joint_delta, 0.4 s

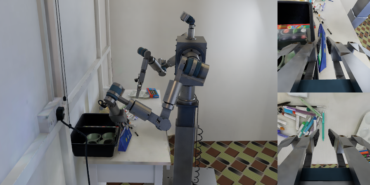R joints 141 -70 -122 -107 44 125 39, 390 -240 87, 22 2 -98, 10 -99 0, 30. L joints -107 -67 81 -101 -71 120 68, 375 368 112, -8 -66 -75, -100 2 8, 17. Camera 83 1828 880, 13 -93 -34, -99 -14 0

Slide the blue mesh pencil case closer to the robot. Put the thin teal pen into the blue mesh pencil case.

R493503492507493480496495 L505496502500505495503501
